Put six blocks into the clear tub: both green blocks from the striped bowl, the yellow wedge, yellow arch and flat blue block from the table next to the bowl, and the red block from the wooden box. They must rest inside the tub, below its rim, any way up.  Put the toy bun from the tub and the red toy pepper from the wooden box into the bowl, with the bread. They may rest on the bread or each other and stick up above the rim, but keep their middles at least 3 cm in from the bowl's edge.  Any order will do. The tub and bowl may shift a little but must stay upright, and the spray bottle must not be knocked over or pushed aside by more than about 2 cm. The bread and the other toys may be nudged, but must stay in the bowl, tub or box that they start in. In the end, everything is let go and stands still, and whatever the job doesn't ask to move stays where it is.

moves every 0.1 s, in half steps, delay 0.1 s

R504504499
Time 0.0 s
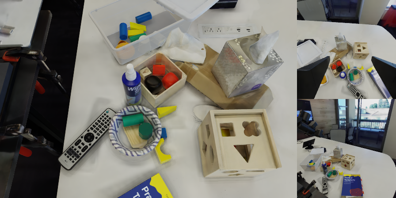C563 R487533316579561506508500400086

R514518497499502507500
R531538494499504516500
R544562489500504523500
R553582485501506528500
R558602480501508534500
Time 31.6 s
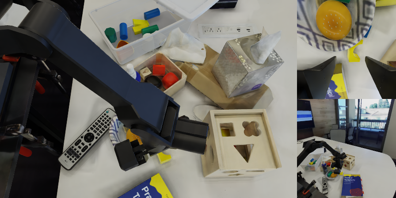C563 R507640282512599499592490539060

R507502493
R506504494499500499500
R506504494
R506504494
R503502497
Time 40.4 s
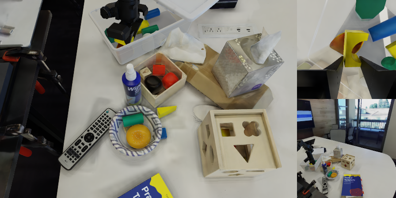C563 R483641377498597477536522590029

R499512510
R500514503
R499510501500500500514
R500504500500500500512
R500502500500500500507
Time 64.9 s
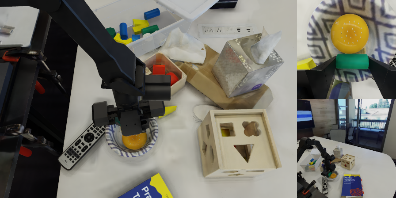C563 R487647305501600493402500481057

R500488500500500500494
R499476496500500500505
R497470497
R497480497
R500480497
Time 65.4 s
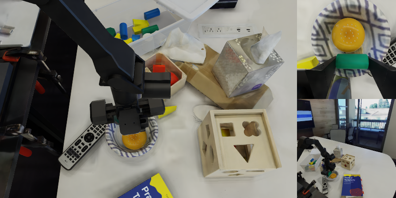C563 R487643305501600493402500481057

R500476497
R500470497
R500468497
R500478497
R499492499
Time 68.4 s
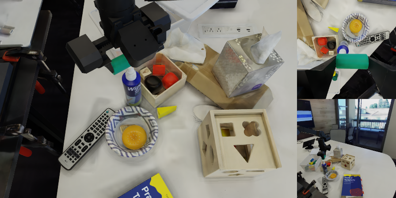C563 R488592319501600499422500437057

R529566655501414496500
R515576678501404493500
R494584691501398493500
R473588687503400494500
R457584672503408494500
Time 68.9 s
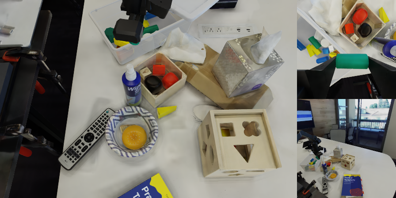C563 R491610360504600503489503401057

R446574648503420494500
R450558613501438496500
R467536566500464497500
R488514524500486497500
R499502504
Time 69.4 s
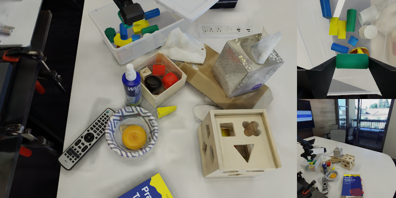C563 R480625388503600507542505409057

hold
hold
hold
R499506510501488499506
R496514518504476496500
R498512517504478496500
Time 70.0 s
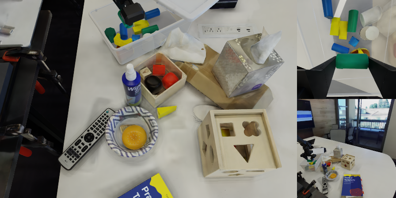C563 R480626389504600508546505412057

R496516516504478496500
R496520518507474496500
R496516516504478496500
R497520509501488499500
R500524506
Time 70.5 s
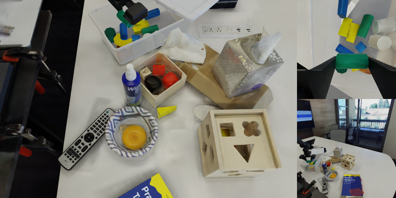C563 R479630394505599513563507423058

R500530506501496499500
R499524504
R499524501
R500526500
R500524500
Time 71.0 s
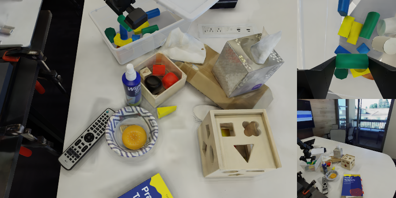C563 R479636394506599514565507424058

R500518500
R501514501
R501510501500500500514
R501504501500500500512
R499502501500500500507
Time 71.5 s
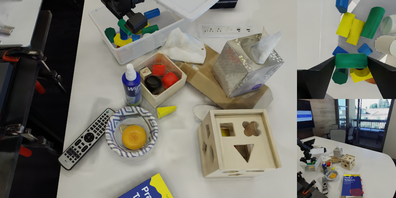C563 R479639394506599514565507424067

hold
hold
hold
hold
R501488499
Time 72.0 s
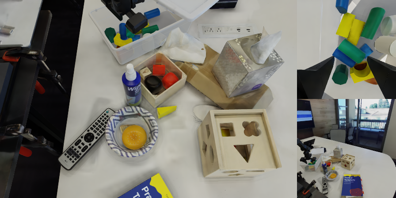C563 R479639394506599514565507424068

R499476499
R500472500
R503472503500500500495
R504474504499500501495
R507470507499500501492
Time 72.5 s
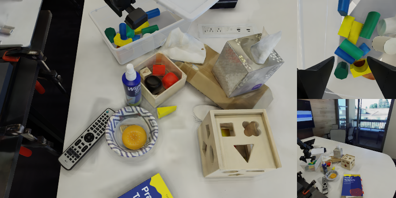C563 R480634394506599514565507424063

R506470506499500501492
R504474507500500500492
R504486504500500500492
R501496501500500500492
R499500501500500500492
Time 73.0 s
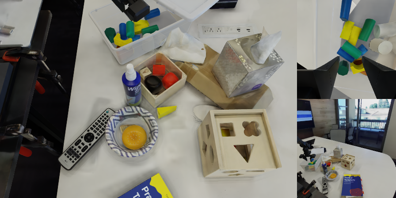C563 R481629396505599513565507424042

R500502500500500500492
R500500500500500500492
R500500500500500500492
R500500500500500500492
R500500500500500500492
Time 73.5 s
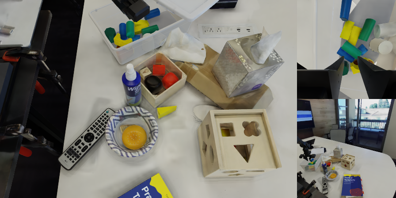C563 R481629396505599513565507424021

R500500500500500500493
R500500500500500500492
R500500500500500500495
R500500500500500500495
R500500500500500500495
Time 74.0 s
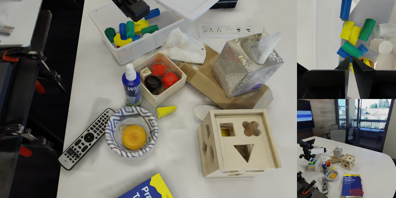C563 R481629396505599513565507424002

hold
hold
hold
R511488488497500500506
R539464454493500502500
R566432417489500503500
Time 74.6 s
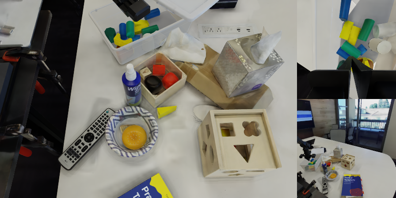C563 R482628394504599512564506424000

R574414388485500505500
R560418391486500506500
R535442423492500503500
R512474467
R501496496
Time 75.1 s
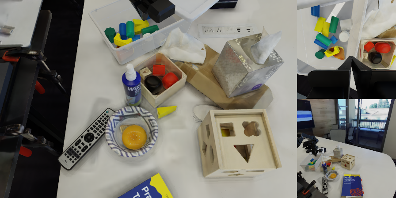C563 R496611372501600502564501423000

hold
hold
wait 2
R518510484
R562540441
R608574385499500496500
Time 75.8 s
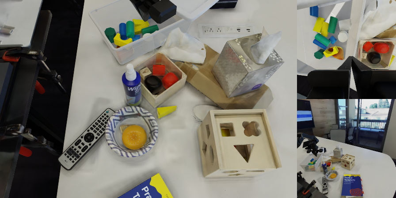C563 R497611371501600502564501423000

R623596346497500494500
R602594345497500494500
R563564388
R523528453
R504504496
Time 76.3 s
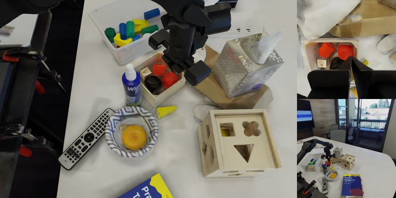C563 R520632338504600501564498423000

R497500506
hold
hold
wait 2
R499514501499498501500
R497526500499496504500
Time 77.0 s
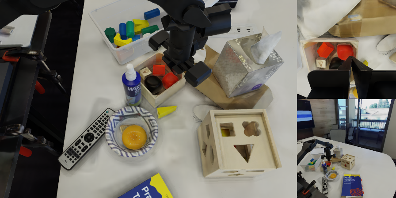C563 R520632338504600501565498424000

R500528497499496504500
R500520497
R499518499
R500522500
R496522501
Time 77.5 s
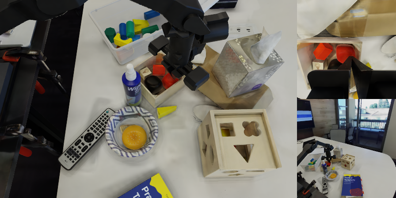C563 R520638338501600500566499425000

R496516501
R485510505
R479508505
R480508503
R482508505
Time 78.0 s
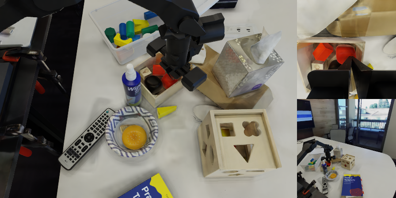C563 R519639339504600500566498425000

R479510505
R477510506
R482502505
R485494505
R479488502500500503540
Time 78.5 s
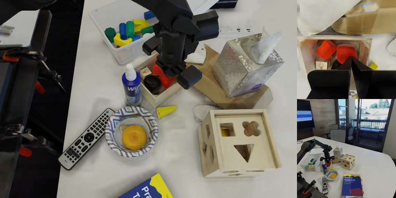C563 R515639340503600500566498425000

R477484498500500503540
R479480499500500500540
R482482499500500500533
R490490499500500500518
R499496499500500500506
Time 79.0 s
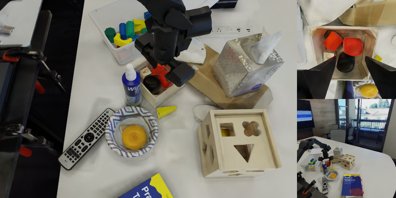C563 R510635340501600500566499425064

hold
hold
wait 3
R506508503496512499494
R514516503493524496494
R514522503494520497493
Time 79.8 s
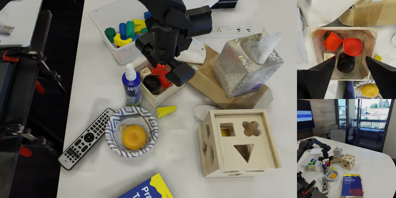C563 R510636340502600499562498422060

R507528501497508500500
R504524499
R501522499
R500524500
R501522499
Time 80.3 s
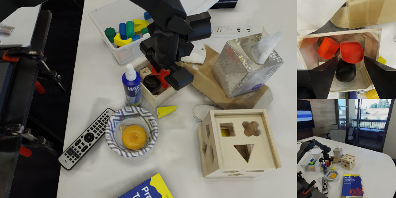C563 R512641340502600496557496418054

R501518499
R501508499501500499494
R500502500500500500494
R499500499500500500489
R501498501500500500489
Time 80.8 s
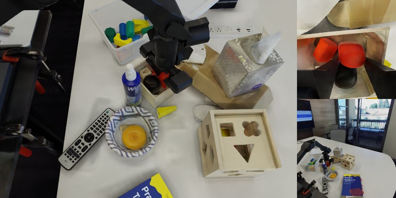C563 R512645340502600497557496418048

R499500499500500500494
R501500501500500500489
R499502499500500500494
R500498500500500500494
R504488501500500500494
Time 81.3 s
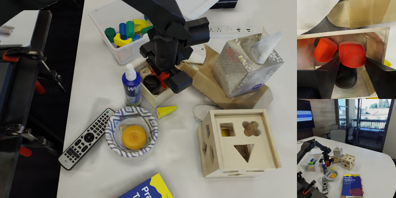C563 R512645340502600497557496418045

R510476501500500500505
R510474501
R510472501
R510474498
R511470500
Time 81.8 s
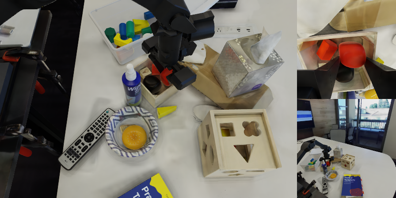C563 R514640340502600497557496418045

R510472501
R506472497
R499470496
R496470493
R496470493
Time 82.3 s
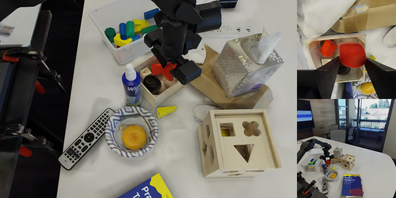C563 R515632340502600497557496418045

R499480496
R499492499
hold
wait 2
R496496490
R492482465503500500500
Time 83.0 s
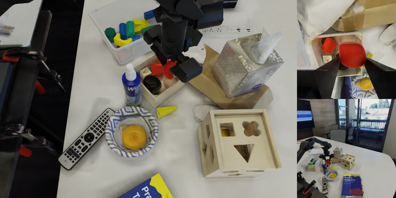C563 R515629339502600497557496418045

R482468432506502500500
R471456409510502498500
R457454398510502498500
R447456402508500497500
R445462413507500496500
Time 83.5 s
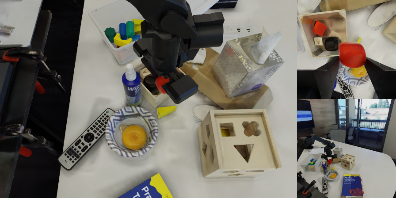C563 R508620320503600503556501417045

R449470435507500496500
R467482462
R486494486
hold
hold
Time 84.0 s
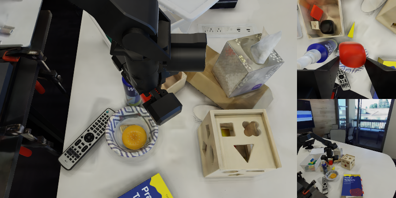C563 R499614309505600507556503417045

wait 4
R491508497500500500506
R481516493
R477520492
R479518493503500500500
R483514495
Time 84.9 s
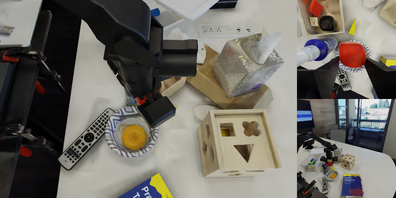C563 R496617308505600507556503417046

R483516495
R481516493
R479518493
R477520492
R479520491501498501500
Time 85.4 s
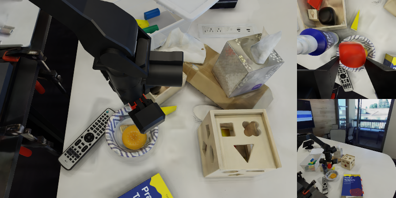C563 R491621306505600508556504417046

R480518492
R477518492
R481518493
R484520496
R489524495
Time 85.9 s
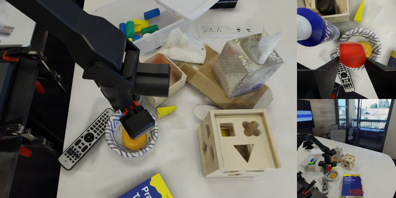C563 R486625305504600509556505418046

R487528496
R487528496
R490524496
R494524497
R499528499
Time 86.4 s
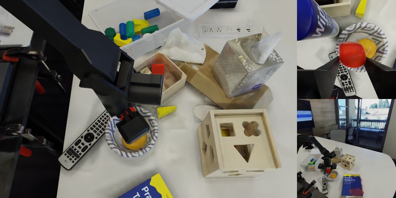C563 R483632304504600509556505418046

R500528500
R500524500
R500518500
R500510500501500501514
R501504499501500501512
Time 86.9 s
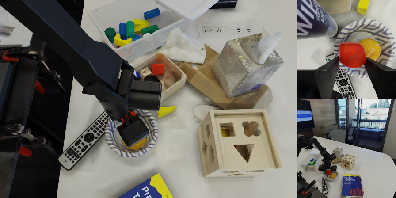C563 R483637304504600509556505418048

R503500500501500499507
hold
hold
hold
hold
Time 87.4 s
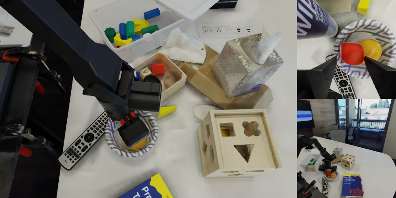C563 R483637304504599510556506418056

R499488499
R500476500
R500474500
R500476500499500501495
R501472499499500501495
R500470497499500501492
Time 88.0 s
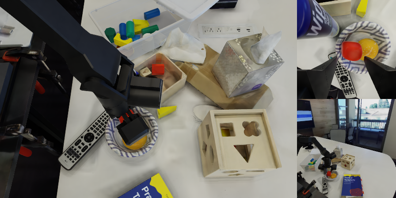C563 R483632304504599510556506418051

R499470499500500500492
R500476500499500499492
R500488500499500499496
hold
hold
